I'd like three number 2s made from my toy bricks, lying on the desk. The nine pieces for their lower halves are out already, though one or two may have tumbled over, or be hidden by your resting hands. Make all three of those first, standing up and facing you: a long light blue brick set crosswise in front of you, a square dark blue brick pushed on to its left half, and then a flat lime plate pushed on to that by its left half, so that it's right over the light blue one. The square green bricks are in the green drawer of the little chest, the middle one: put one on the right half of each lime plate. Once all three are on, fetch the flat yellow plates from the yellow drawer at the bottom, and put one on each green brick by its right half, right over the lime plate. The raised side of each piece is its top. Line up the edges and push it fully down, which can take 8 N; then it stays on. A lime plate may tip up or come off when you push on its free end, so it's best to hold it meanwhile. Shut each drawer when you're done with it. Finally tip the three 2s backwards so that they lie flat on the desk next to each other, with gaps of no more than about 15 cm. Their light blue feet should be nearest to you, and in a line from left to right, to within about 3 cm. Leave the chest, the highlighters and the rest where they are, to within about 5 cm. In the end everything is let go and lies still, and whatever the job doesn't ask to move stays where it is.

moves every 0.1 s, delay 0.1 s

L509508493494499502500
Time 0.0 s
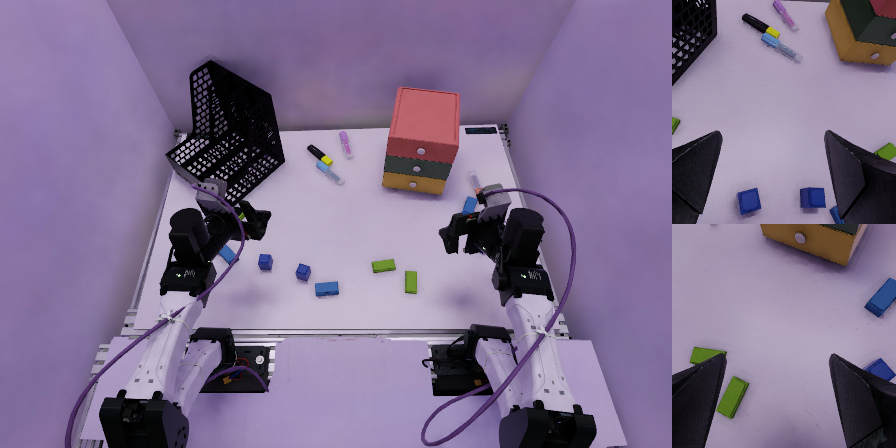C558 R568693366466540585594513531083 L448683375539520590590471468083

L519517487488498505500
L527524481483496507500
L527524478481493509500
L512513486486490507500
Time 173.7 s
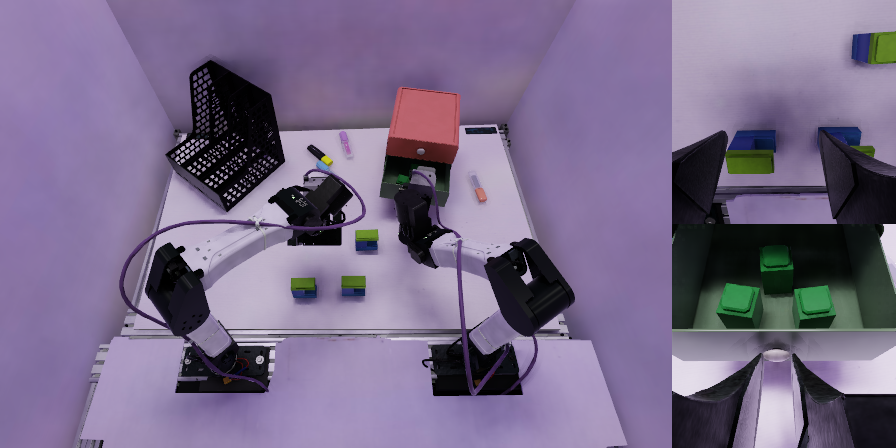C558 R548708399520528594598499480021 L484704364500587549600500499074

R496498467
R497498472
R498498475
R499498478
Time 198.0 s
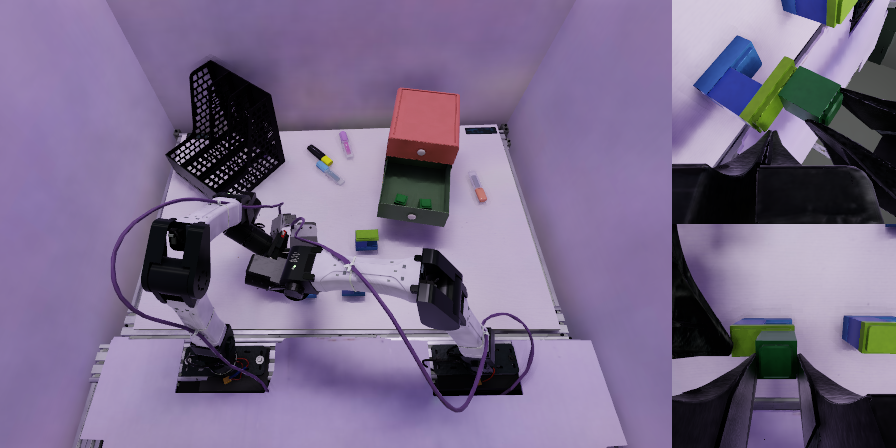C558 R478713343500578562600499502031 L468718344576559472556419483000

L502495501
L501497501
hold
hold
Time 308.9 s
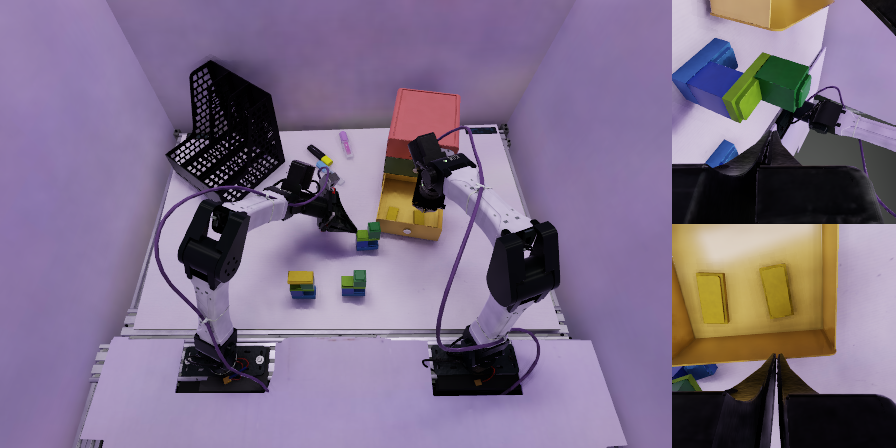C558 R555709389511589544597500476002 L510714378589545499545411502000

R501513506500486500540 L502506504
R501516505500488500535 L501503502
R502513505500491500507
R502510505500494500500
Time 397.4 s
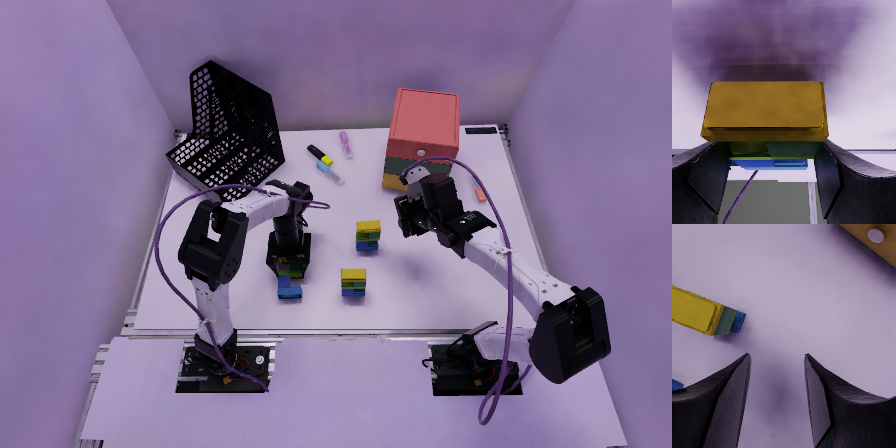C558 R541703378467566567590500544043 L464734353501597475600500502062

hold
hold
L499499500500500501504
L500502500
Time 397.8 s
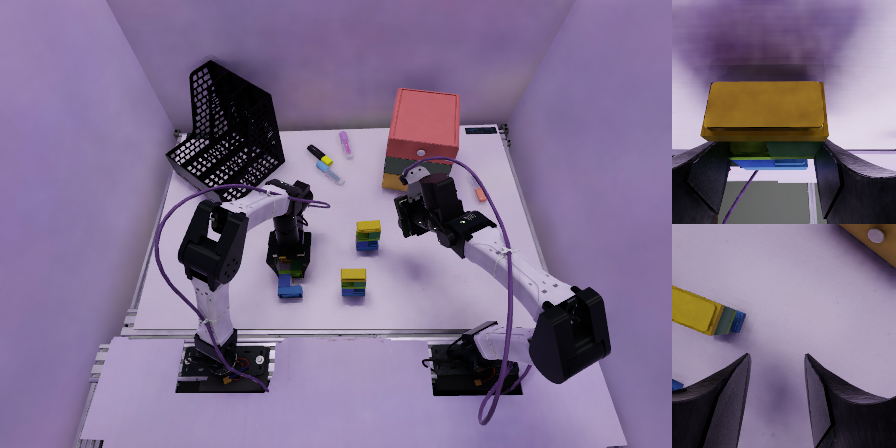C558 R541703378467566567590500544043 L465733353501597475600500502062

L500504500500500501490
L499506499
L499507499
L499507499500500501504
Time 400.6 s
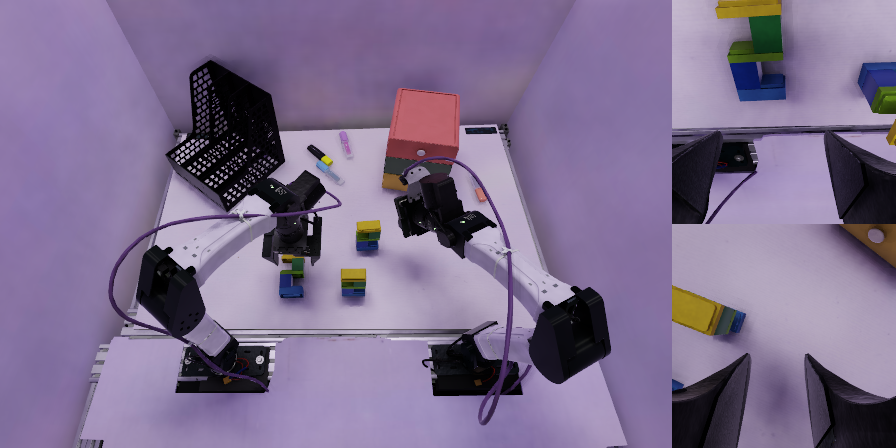C558 R541703378467566567590500544043 L471705350500598518600500497082

L522468506533495499500
L526474507534494498500
L529478507535494497500
L530481507536493496500
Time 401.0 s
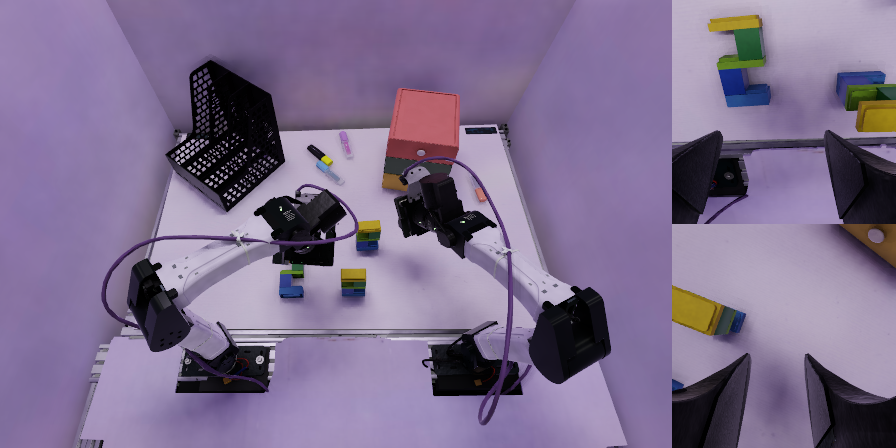C558 R541703378467566567590500544043 L479700348499591542600504494082

L531481508536493495500
L532481510537493493500
L533481510537493493500
L534484510537493494500
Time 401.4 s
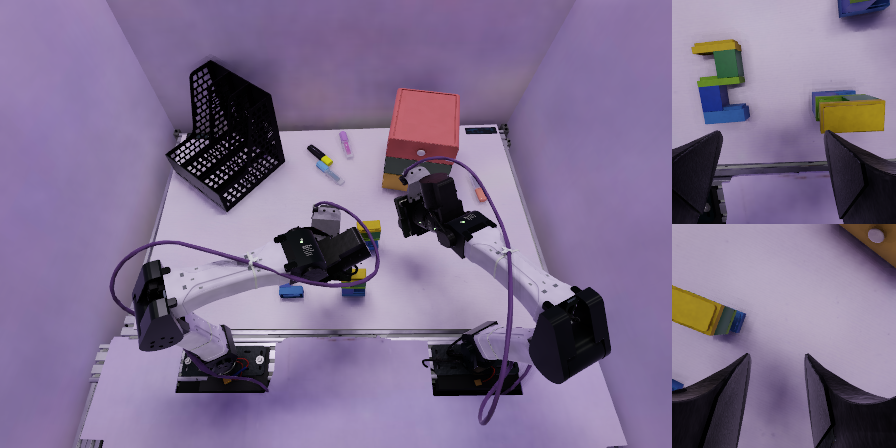C558 R541703378467566567590500544043 L489698345501576565600505493082

L535485509536493494500
L535486508536494494500
L532484508535494493500
L523483509529494493500
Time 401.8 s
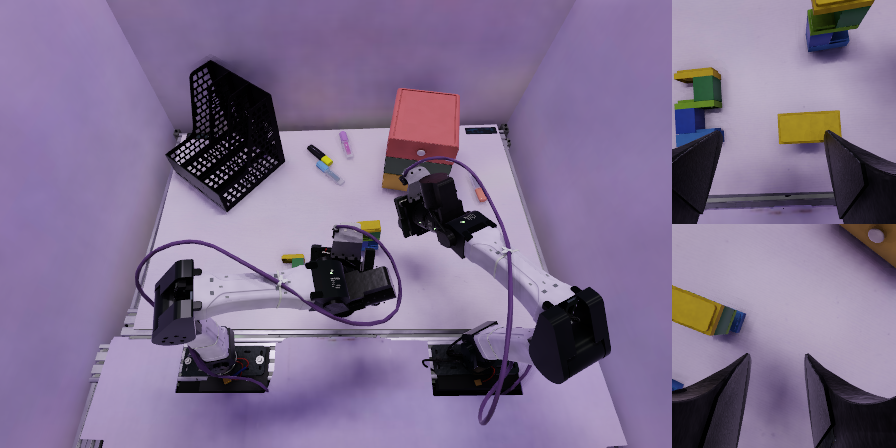C558 R541703378467566567590500544043 L500699344501555583600506494082

L516488509526495493500
L510490509523495493500
L508493508522497493500
L508496506519497494500
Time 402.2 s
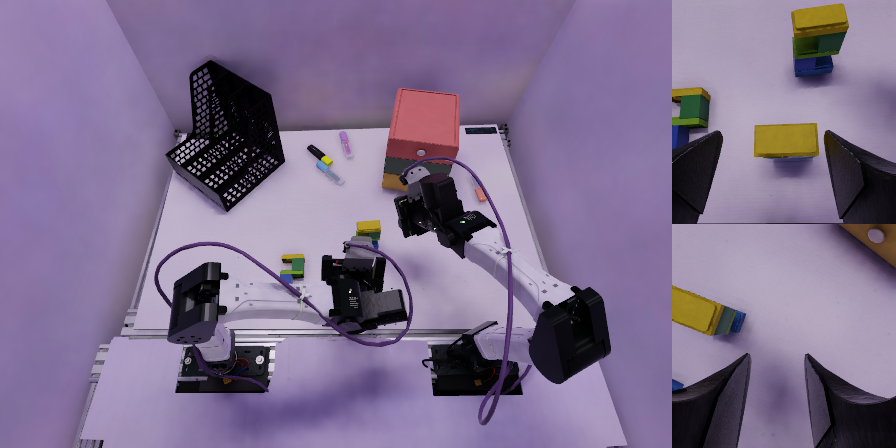C558 R541703378467566567590500544043 L504701344500539592600506497082

L506492505515498494500
L506490505512498494500
L504491505509498495500
L502494504508498496500
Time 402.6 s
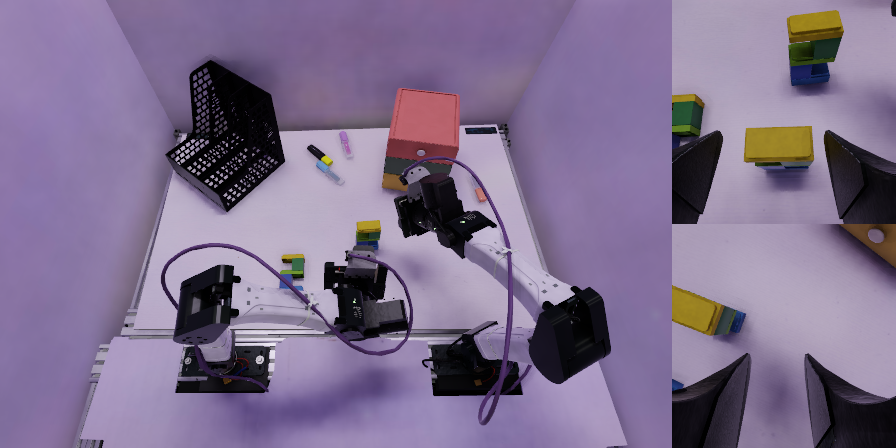C558 R541703378467566567590500544043 L506703345501531595600505498082

L502497504507498497500
L501498503507498497500
L501495503507499497500
L501492503507499496500
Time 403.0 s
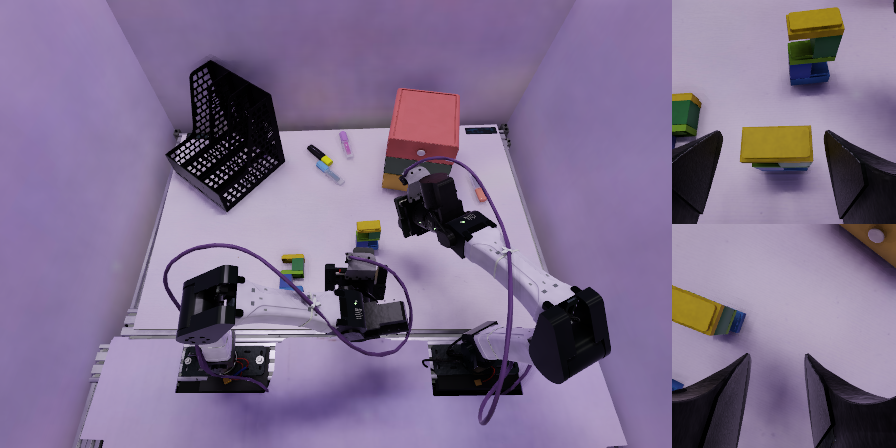C558 R541703378467566567590500544043 L506705345500530595600504498082

L501489503507499496500
L502487503507499497500
L502485503507499497500
L501486503506499497500
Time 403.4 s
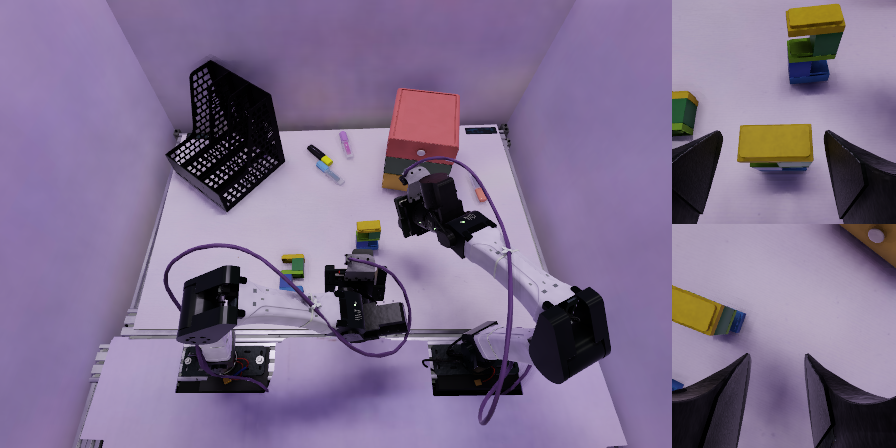C558 R541703378467566567590500544043 L506706345500530596600503499082

L501487503506499498500
L500489502504499498500
L500492501503499499500
L500494500
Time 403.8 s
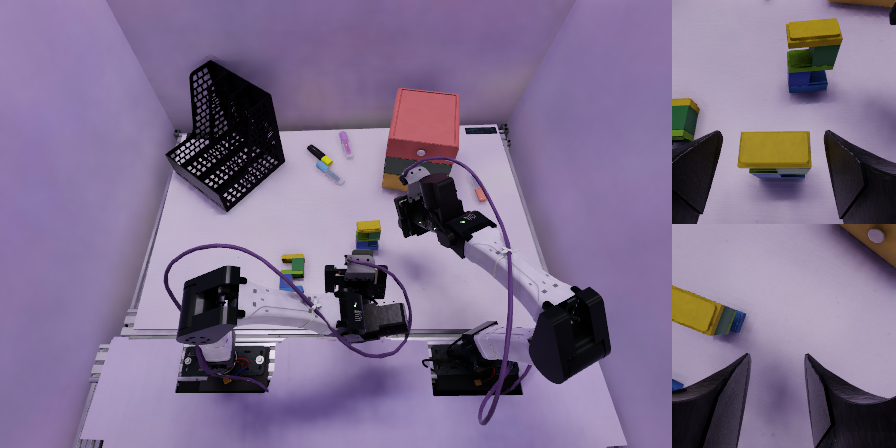C558 R541703378467566567590500544043 L506704346500525597600502499082

L501496500
L501497500
L501497500
L501498500
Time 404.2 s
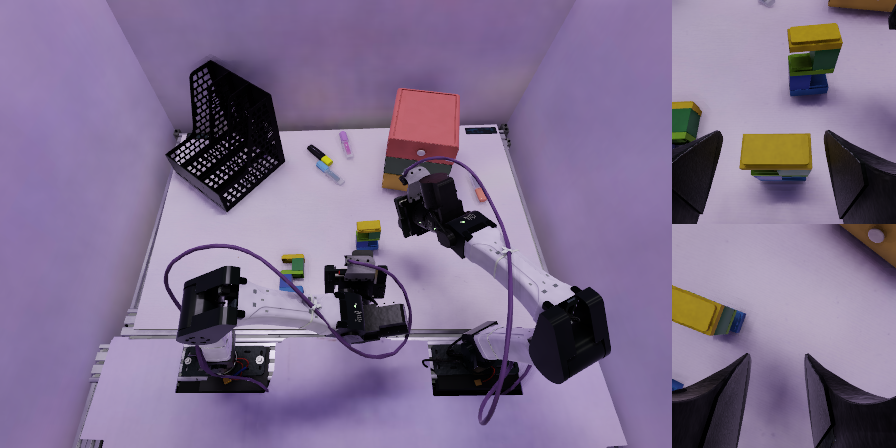C558 R541703378467566567590500544043 L506703346500524597600503500082

L501498500
hold
hold
hold
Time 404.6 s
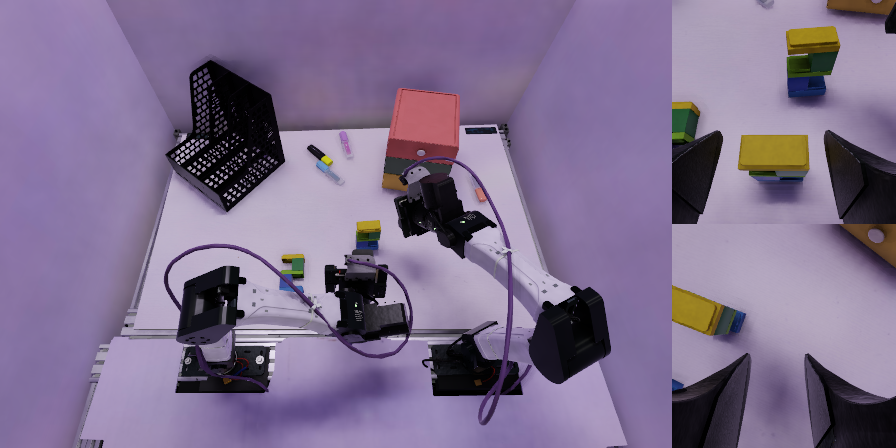C558 R541703378467566567590500544043 L506702346500524597600501500082

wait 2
L500509498
L501516497499501500500
L500525497
L499534496
L498541497
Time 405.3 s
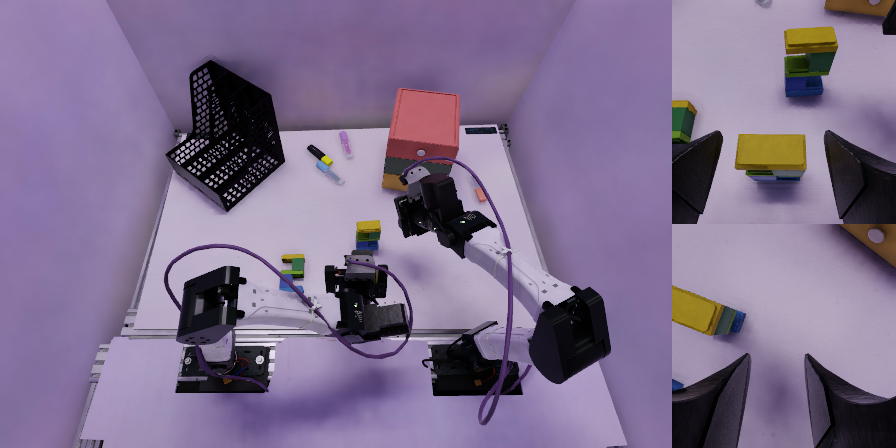C558 R541703378467566567590500544043 L507703346500523597600499500082

L499543497
L500536498
L500532498
L500529498
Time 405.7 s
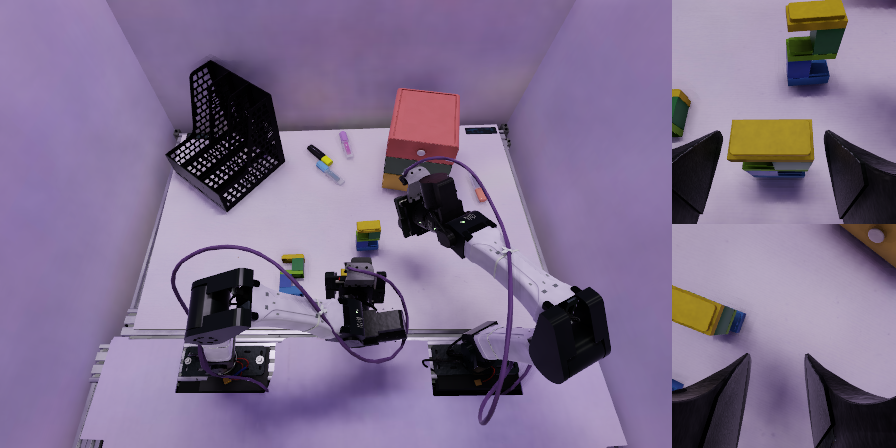C558 R541703378467566567590500544043 L506711345500524597600501500082

L498530498
L497530498
L497525498
L497523498
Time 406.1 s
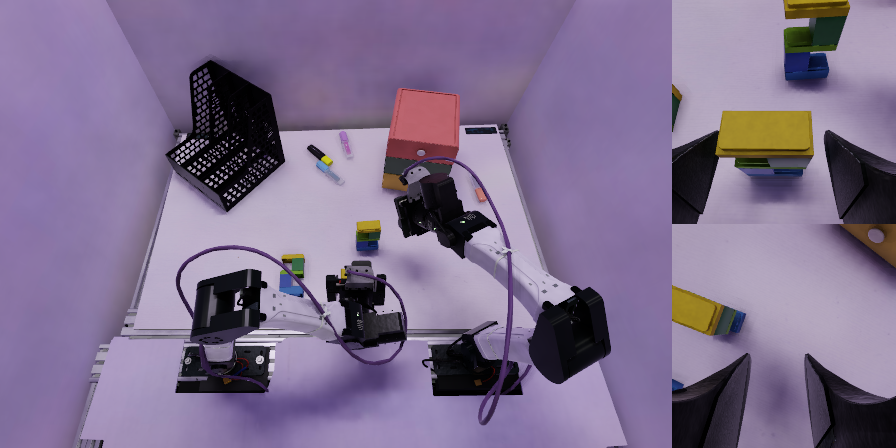C558 R541703378467566567590500544043 L507715345500524597600499500082

L497523498
L496526498499501503500
L495527498499501504500
L495524498499501504500
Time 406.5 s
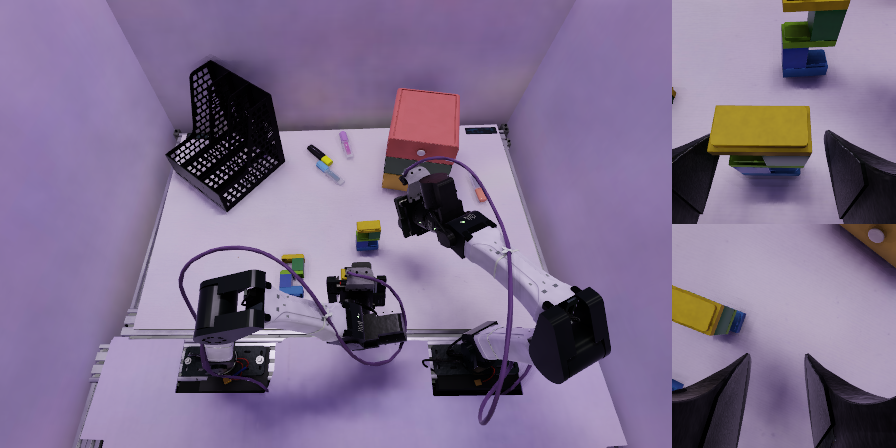C558 R541703378467566567590500544043 L507717345501523597600498500082

L495520498499501504500
L495517498499501503500
L494517498499501504500
L494517498499501505500
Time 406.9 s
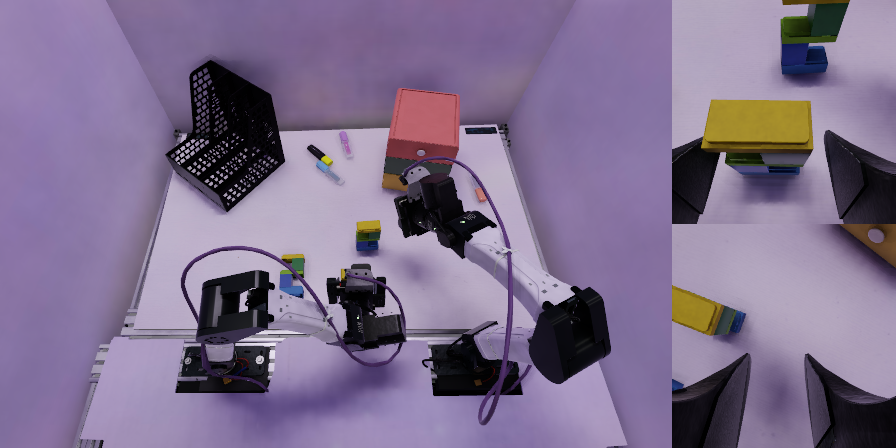C558 R541703378467566567590500544043 L508719345501523597600497500082

L494516498499501505500
L495514498499501505500
L497510498499501503500
L499504499
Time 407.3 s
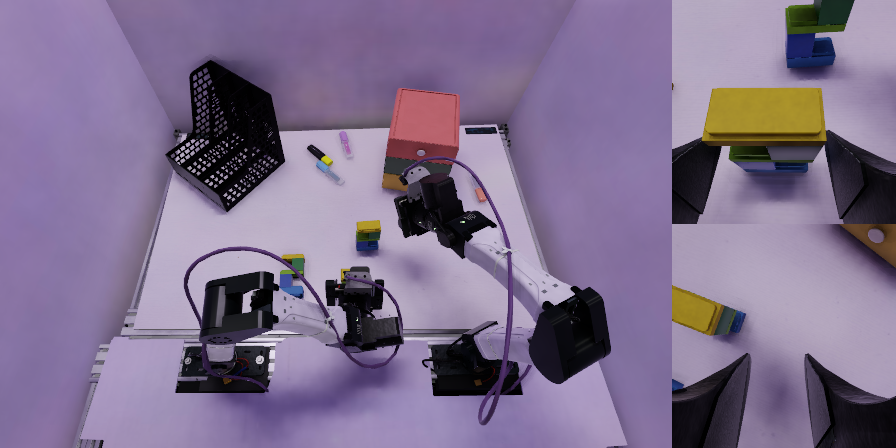C558 R541703378467566567590500544043 L506722345500524597600500499082

hold
hold
hold
hold
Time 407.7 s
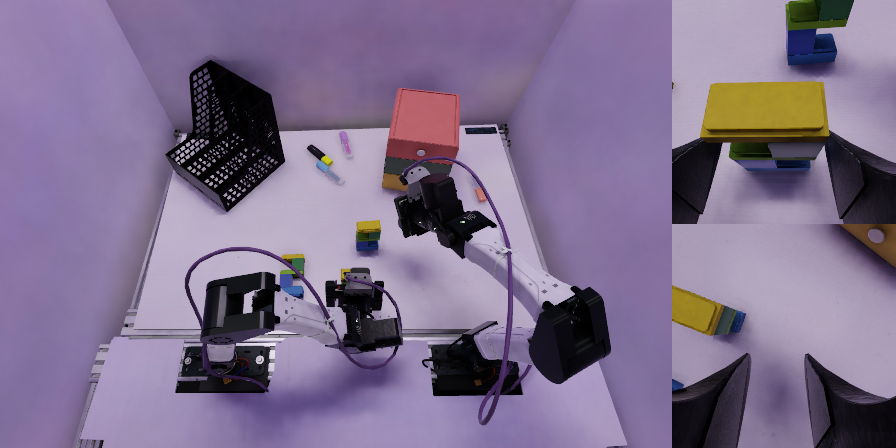C558 R541703378467566567590500544043 L506723345501524597600501499082

L500500499499500500472
L500500499499500500472
L500499500500500500479
L500499500500500500493
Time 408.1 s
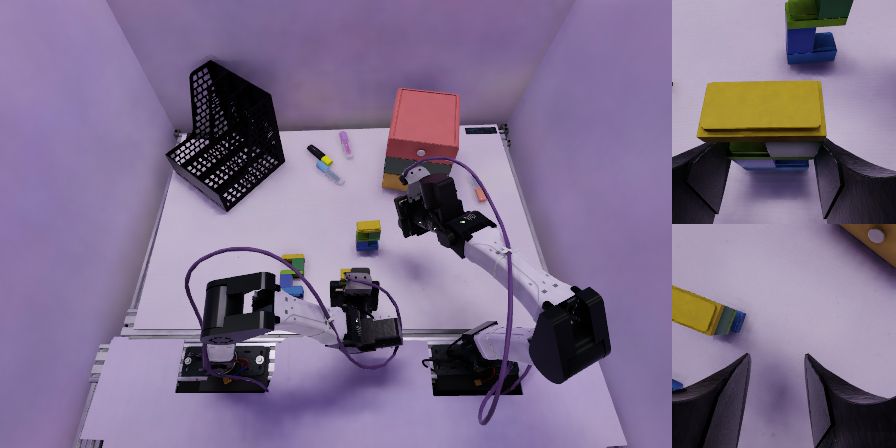C558 R541703378467566567590500544043 L506723345501524597600501499062

L500499500500500500493
L500499500500500500493
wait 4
L500493501
L499486502
L499478502497500499490
L500471502494500499490
L500470503487499498490
L502472504481499497504
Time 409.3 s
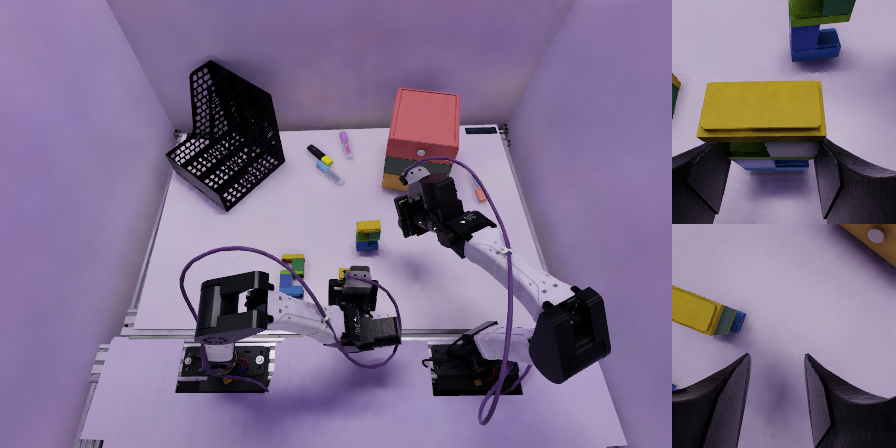C558 R541703378467566567590500544043 L505720344501528596600504498062

L497480506477498498500
L492487506474499499490
L490493505473500500490
L490496504472501499490
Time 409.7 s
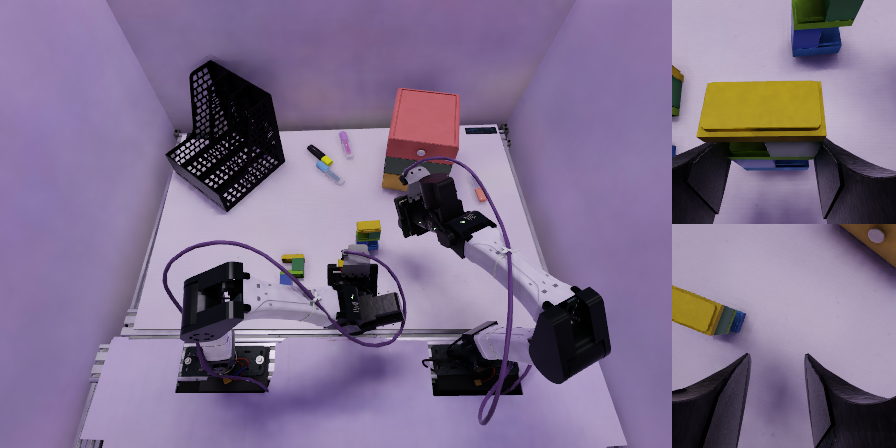C558 R541703378467566567590500544043 L504716346499548588600502500062

L491497505472501498504
L492497505472501498500
L493497505472502497490
L493497505472502496490
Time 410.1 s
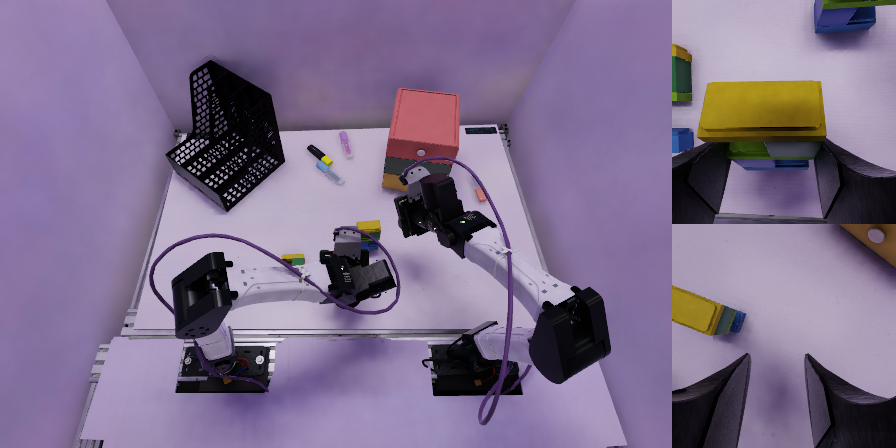C558 R541703378467566567590500544043 L499718348496570571600503502062

L493498505472503496490
L493498505472503496504
L495500505472503496500
L495504504472504496490
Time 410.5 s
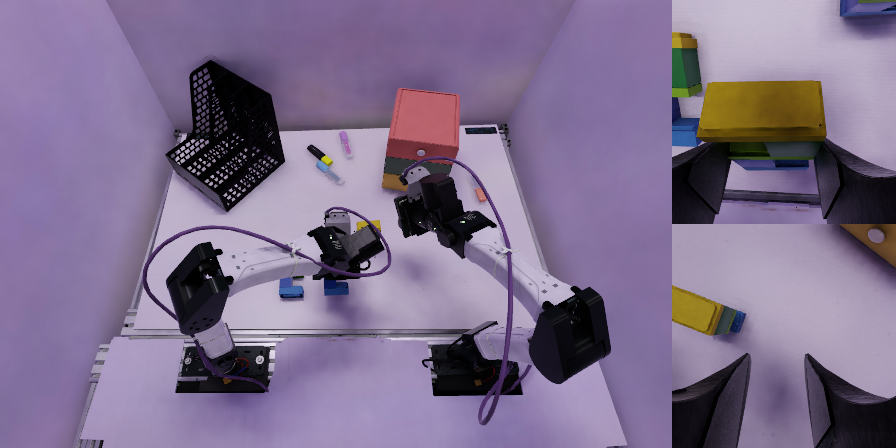C558 R541703378467566567590500544043 L494718351496587550600502504062

L494510503471504498490
L493513502470504498490
L495511501470504498504
L496510501471503497500
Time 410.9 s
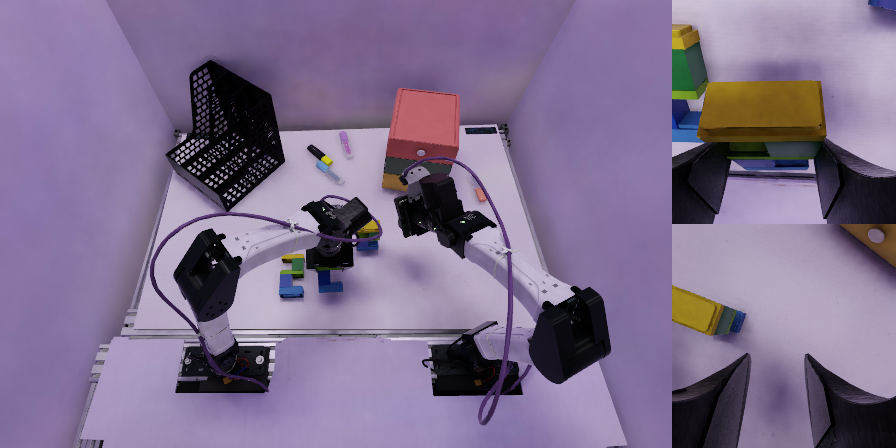C558 R541703378467566567590500544043 L491721353496597525600503504062

L497513499471503497490
L498515498472503496490
L499512497478503497490
L500510496480502497504
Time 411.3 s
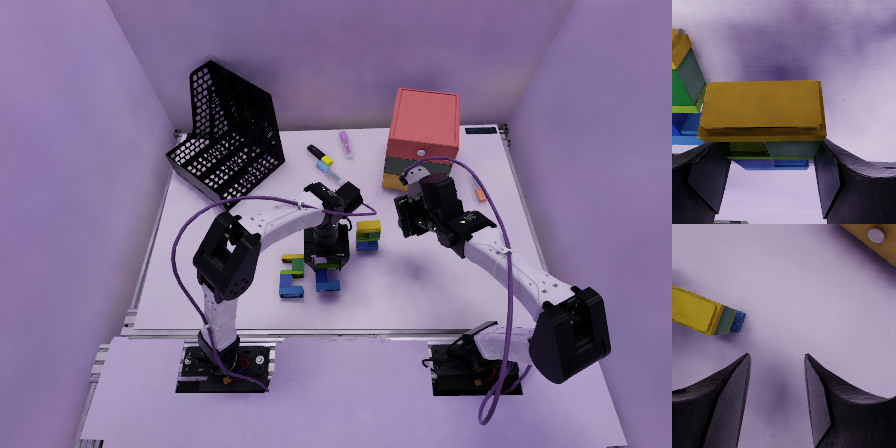C558 R541703378467566567590500544043 L489726355497600499600503504062

L502507496483502497500
L504506498484501496490
L502507499485500497490
L501507498489500497490
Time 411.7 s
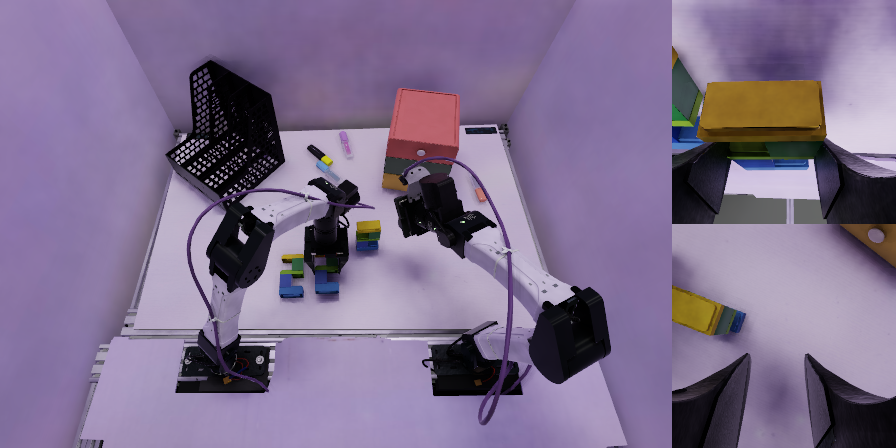C558 R541703378467566567590500544043 L489730355498599484600503502062

L501506499493500497504
L502505499496500497500
L502506499497500498490
L501506500497500498490
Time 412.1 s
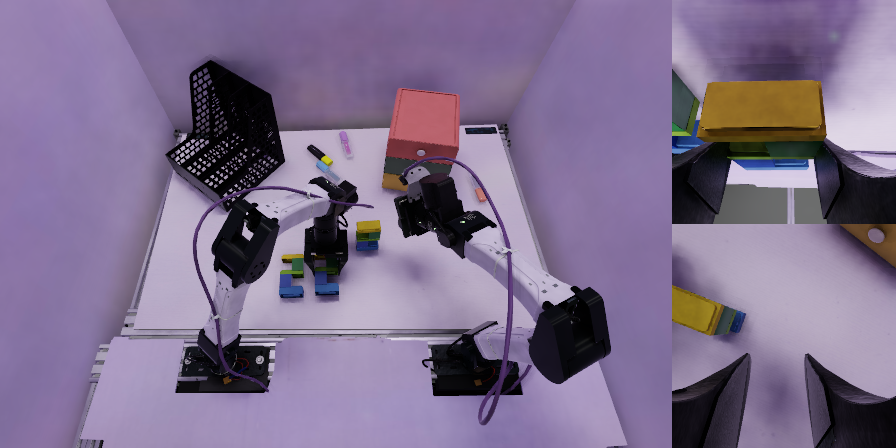C558 R541703378467566567590500544043 L489732354498598479600502502062

L501506500497500498490
L501506500497500498504
L501506500497500499500
L501506500497499499490
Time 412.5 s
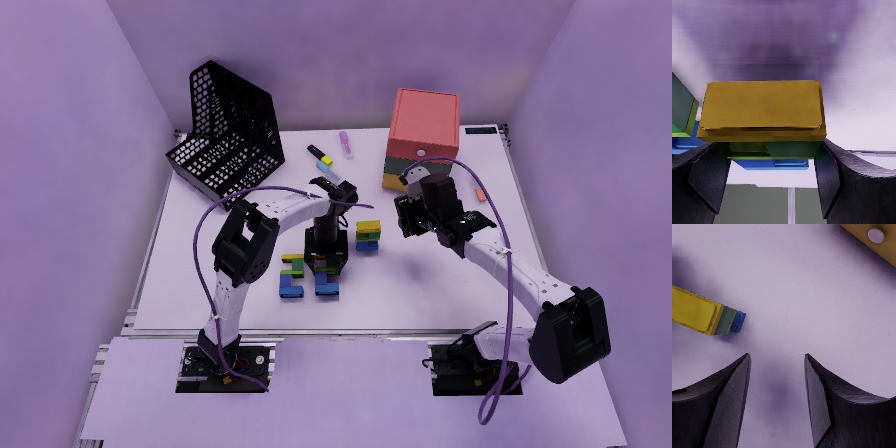C558 R541703378467566567590500544043 L489732354499598478600502501062

L501505500497499499490
L501504500
L501501501499500498504
hold
